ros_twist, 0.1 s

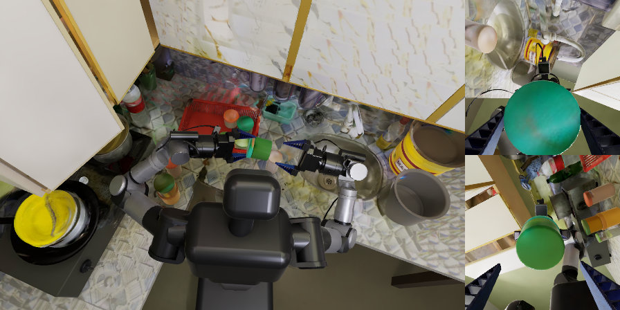R 331 -156 311, 21 98 8, -37 15 -92, 103. L 351 -33 324, 25 -93 -26, 36 -15 92, 90. Camera -193 20 1269, 47 1 -88, 5 -100 1

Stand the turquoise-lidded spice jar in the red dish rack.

right_twist: {linear: {x: 0.000, y: -0.018, z: -0.002}, angular: {x: 0.00, y: 0.00, z: 0.00}}
right_gripper: {position: 0.103}
left_twist: {linear: {x: 0.000, y: 0.000, z: 0.000}, angular: {x: 0.00, y: 0.00, z: 0.00}}
left_gripper: {position: 0.049}
